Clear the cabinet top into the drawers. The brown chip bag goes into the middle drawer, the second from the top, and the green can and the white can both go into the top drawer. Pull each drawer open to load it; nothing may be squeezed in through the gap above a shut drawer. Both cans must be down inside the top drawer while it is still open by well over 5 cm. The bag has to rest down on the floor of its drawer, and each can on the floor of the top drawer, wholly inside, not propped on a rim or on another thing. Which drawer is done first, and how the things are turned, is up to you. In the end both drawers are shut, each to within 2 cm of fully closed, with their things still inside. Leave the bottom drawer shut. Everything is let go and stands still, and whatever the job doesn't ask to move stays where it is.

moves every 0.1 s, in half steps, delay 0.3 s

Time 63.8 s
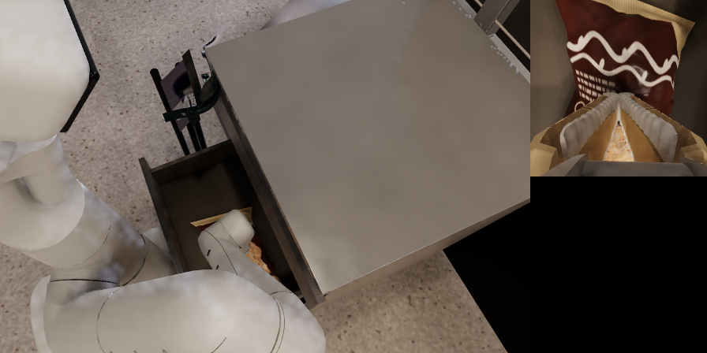C566 R475771318499597523416512447003e492627253

hold
hold
hold
R499472493
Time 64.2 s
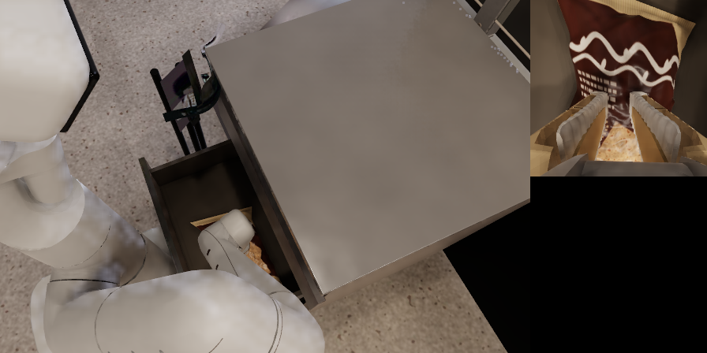C566 R474771318498597522416511447023e491626253

R498444484
R498442464495502498500
R493454447488504497500
R486466437487504499508
R485472434487504501508
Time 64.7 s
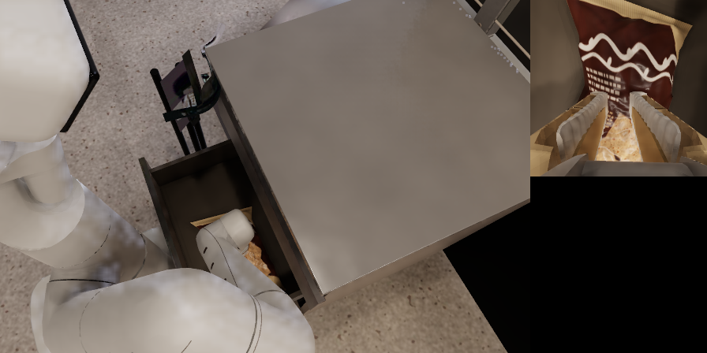C566 R473763314497598521415509448023e483617252

R484476432484506502508
R484476432485506500500
R484476432485506500506e438468486
R483476434485506500500
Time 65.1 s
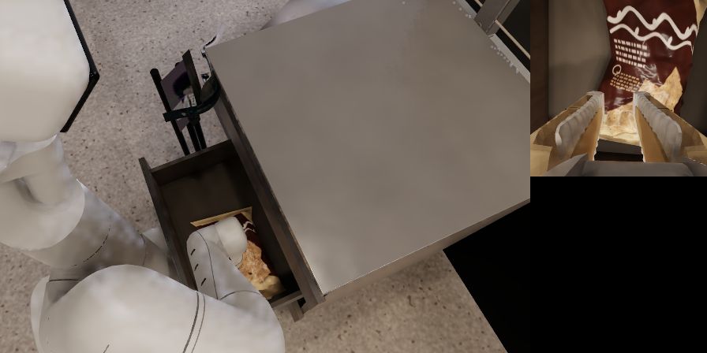C566 R470758303497599512414503450031e471608251

R483476434487506501506
R481476433486504502500
R482476431484506502506
R484478432485506500500
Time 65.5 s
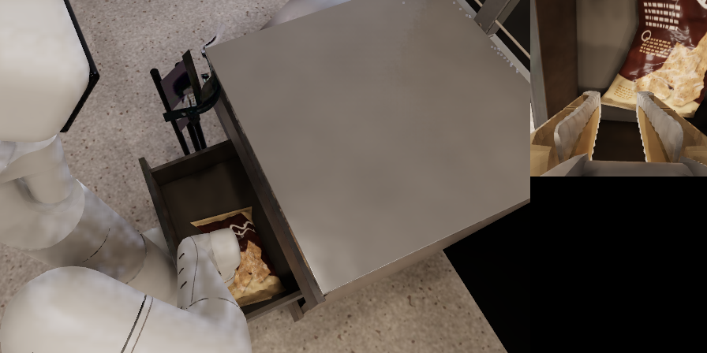C566 R466753289496600502412497453038e460601249

R480480430485506500505
R476480430487506501500
R470488434488504501500
R463496436490504502500
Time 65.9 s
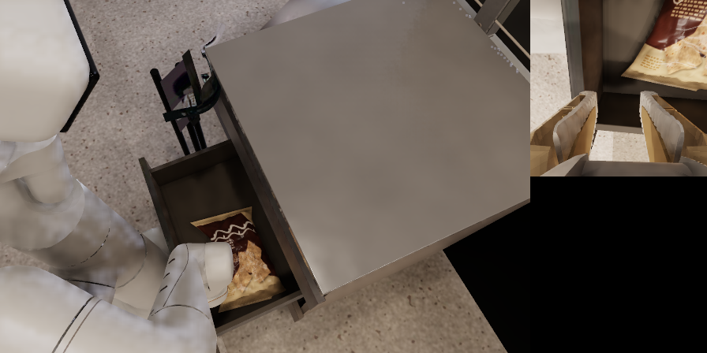C566 R462749276494599492410491457045e449596248

R454502440492500503500
R452506446
R451508448495500502500
R450510445495500502500
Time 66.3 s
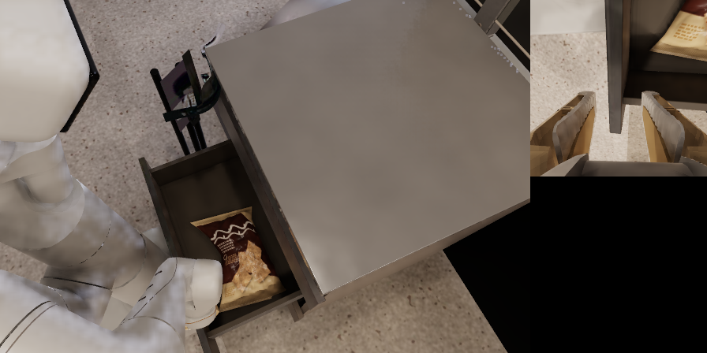C566 R454747262492598484409486460046e439593247

R455528454
R459542458497500503500
R468560477
R480572491
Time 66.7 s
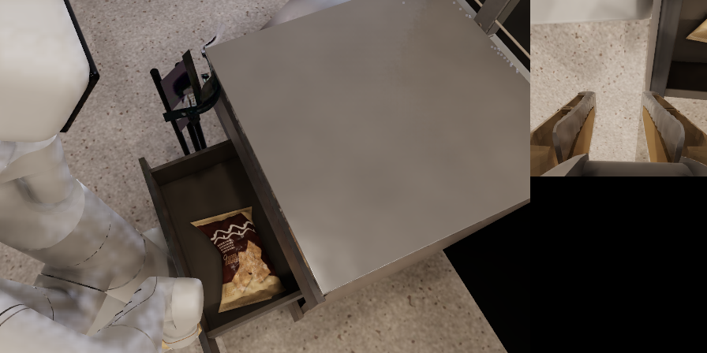C566 R445750251492598481409485461046e438595245

R493552506503500503500
R506528511e543534477
R526510511503502499505
R527506514505502498505
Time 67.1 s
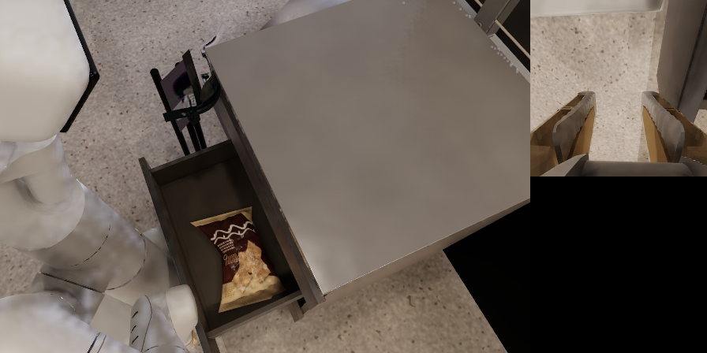C566 R442760249491598480410484460046e450602240

R547506523507500494506
R566508533507498490505
R574508539507498490507
R571508538508500491505
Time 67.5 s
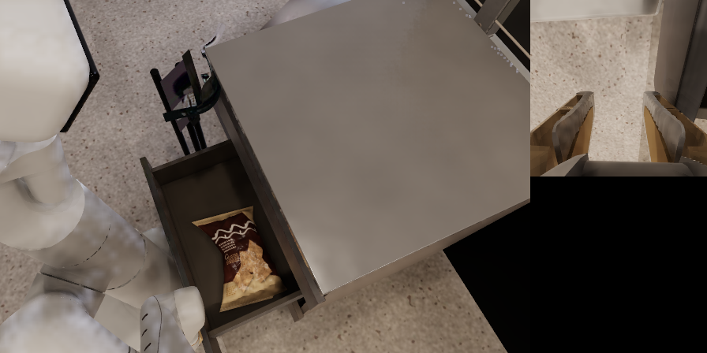C566 R446763250491598482409485461050e456606238

R568508534508500491506
R562508532508500491500
R541506520505500493500
R534504517504500495500
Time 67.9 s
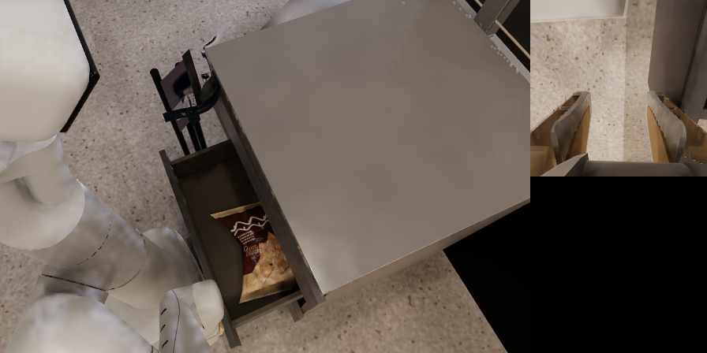C566 R460764257499599487409494460057e460607238

R533506514502500496500
R534506517502500495500
R533504519504498495500e506510492
R526502516503500497505
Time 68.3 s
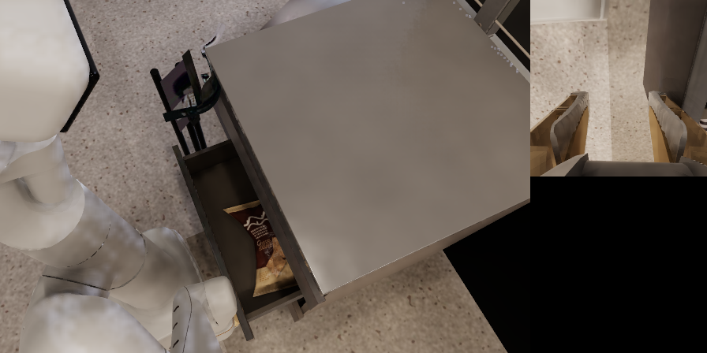C566 R469765260503599490408499460060e463608238

R519502511503502497505
R515502506
R515502506
R513502506501498498500
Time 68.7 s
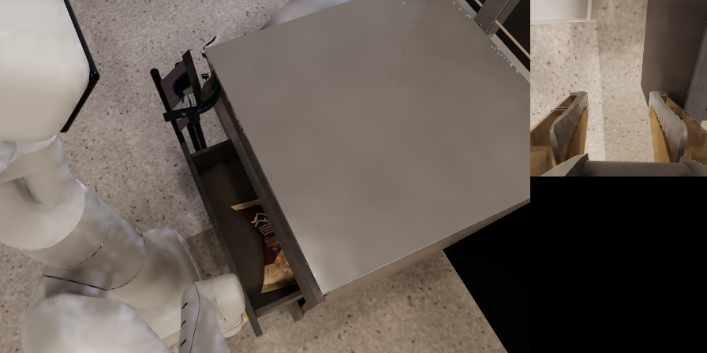C566 R475766263506600492408502460063e464610237

R512502507
R512502507502500496500
R513502510
R509500508
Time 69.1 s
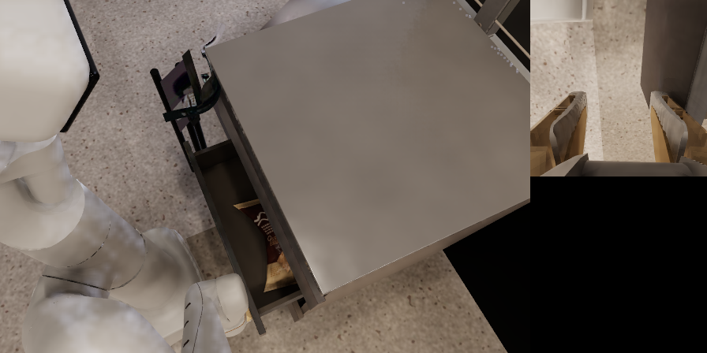C566 R476766264507600493408503460064e465611237

R507500505
R503500503
R503500503
R503500503
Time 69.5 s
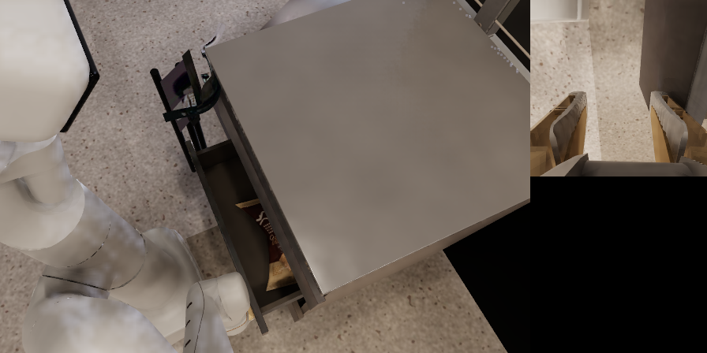C566 R478766265508599493408505460064e466611237

R503500503
R503500503
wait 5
R527506512505500493505
R554510526511498485505
R570510535513500481509
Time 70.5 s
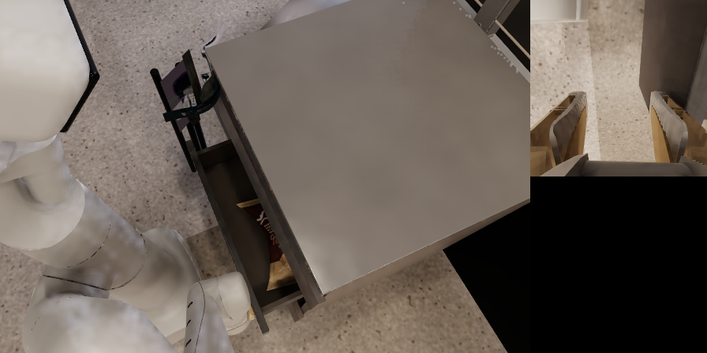C566 R478766265508599493408505460064e466611237

R566510533512500483507
R559512526511500485508
R547512518509502489506
R535510511506502492500
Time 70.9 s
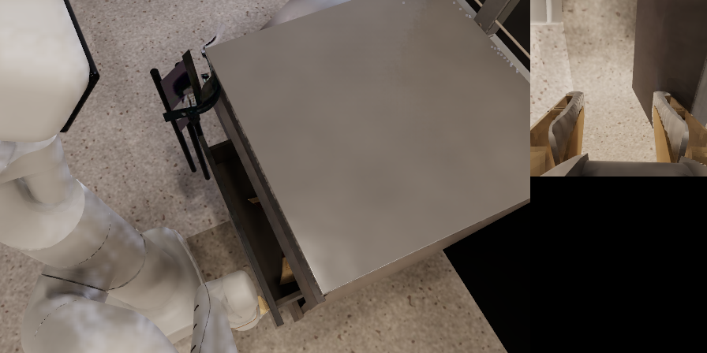C566 R489768270518598500410517459070e468615234

R527508508505502493505
R522506505505502493505e500522480
R518506504504502495500e498520479
R515504505502502496500
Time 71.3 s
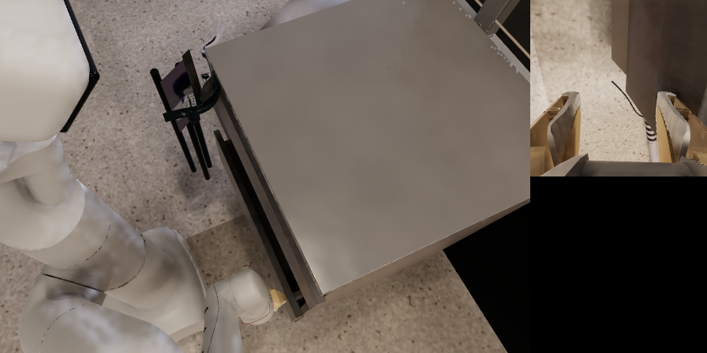C566 R499769275527596507412527460077e470620231

R511504505502500496500
R509502504
R507502503503502499500
R507502503501502498500
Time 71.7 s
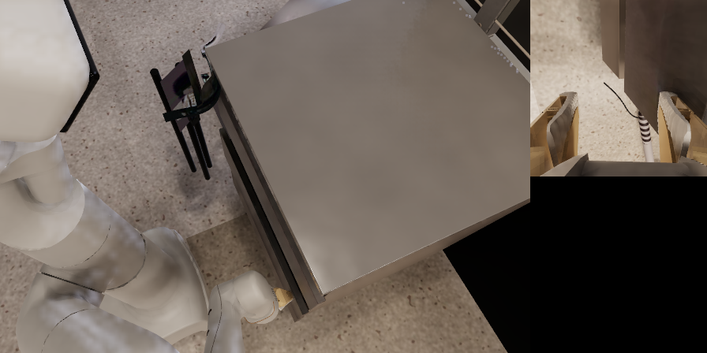C566 R503770276530595509413531462080e470623228

R507502503501500498500
R505502502
R505502502501500498500
hold
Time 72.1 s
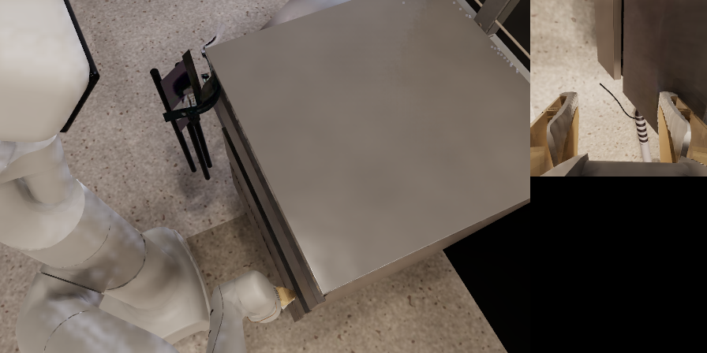C566 R505771277532594510414533462080e471624228

hold
hold
hold
R482478492501500503528
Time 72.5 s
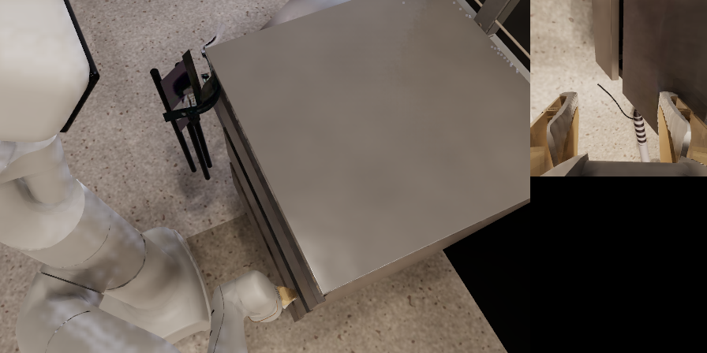C566 R506771278533594510414534462080e471625227

R463458484501500507528
R445430467499500508540
R430418460498498510540
R450434465496498505540
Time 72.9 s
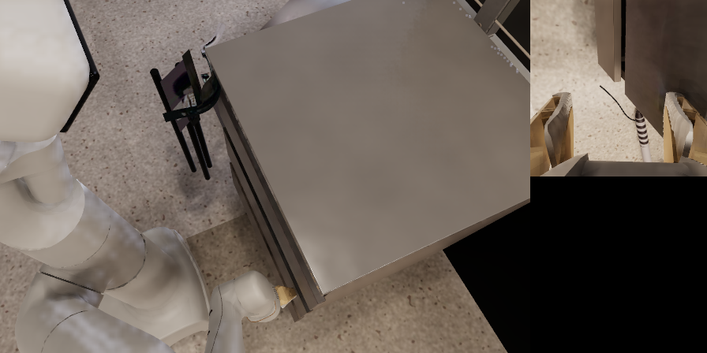C566 R502767277530595512413532463105e466619229

R475458474495500502528
R486484487499500502514
R496496489
R493502490
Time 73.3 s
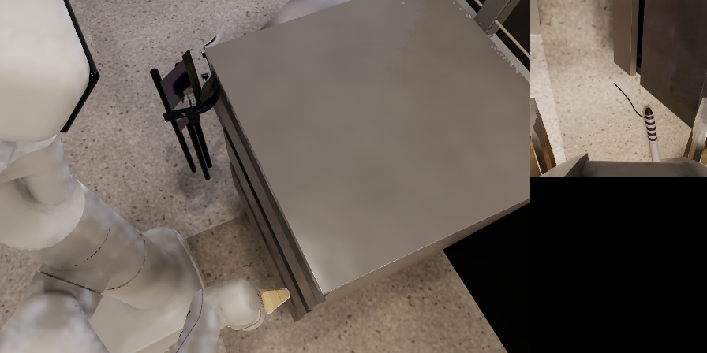C566 R492756273525596511412527462154e452606233

R495502491
R494502493
R494502493
R496502494
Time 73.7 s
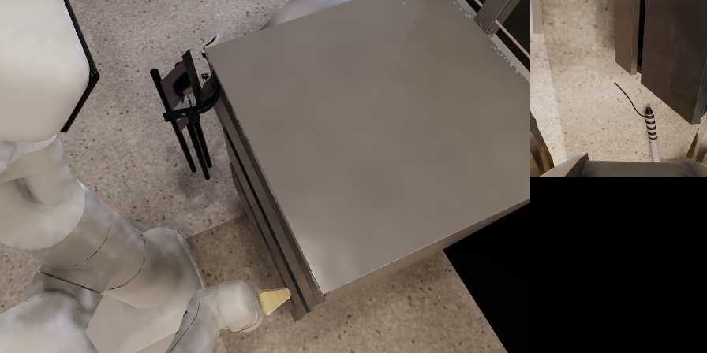C566 R492754272525596512412527462163e449604234

R497502497
hold
hold
hold
hold
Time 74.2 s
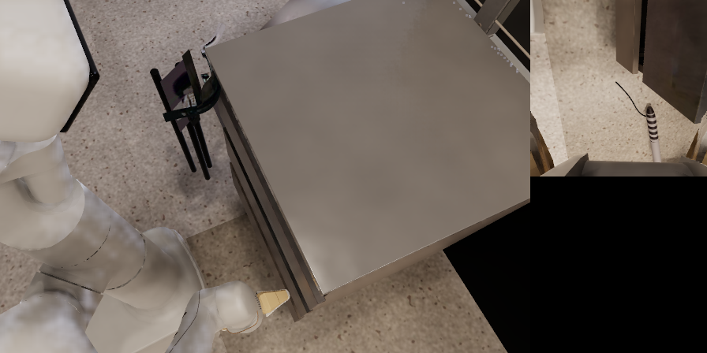C566 R491755271524596511412527462163e449604234

hold
hold
hold
hold
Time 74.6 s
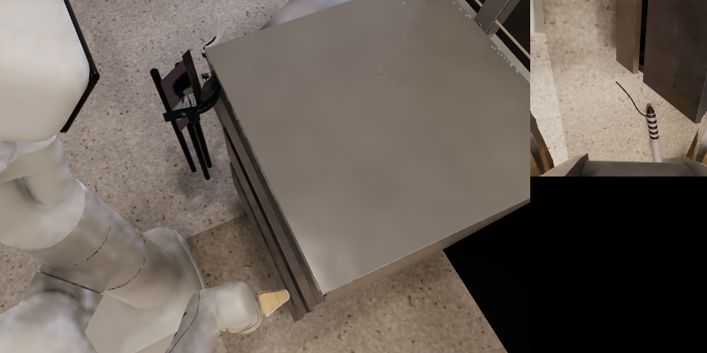C566 R491755271524596511412527462163e449604234

hold
hold
hold
hold
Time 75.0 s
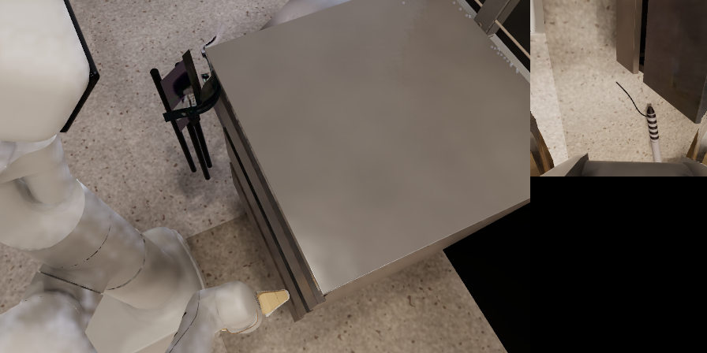C566 R491755271524596511412527462163e449604234

hold
hold
hold
hold
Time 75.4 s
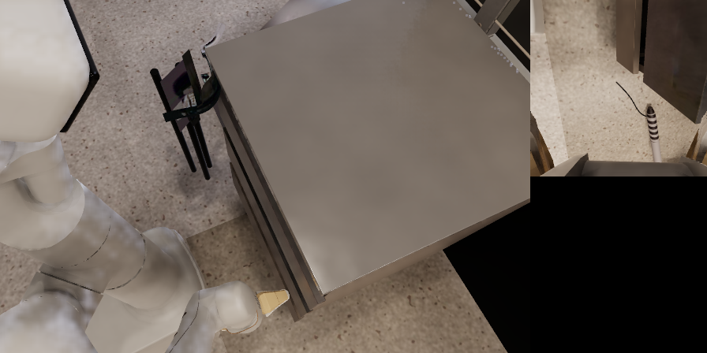C566 R491755271524596511412527462163e449604234

done
